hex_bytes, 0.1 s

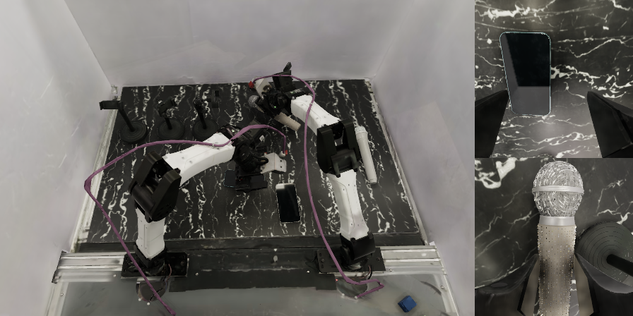R 104 902 760, -42 72 55, 58 -26 78, 39. L 20 876 437, 38 93 -3, -7 0 -100, 90. Camera 962, -2 86 51, 100 2 0

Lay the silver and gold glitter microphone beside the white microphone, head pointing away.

7CE80C7D97F27F682CFFF7F97CF7FA800800800005
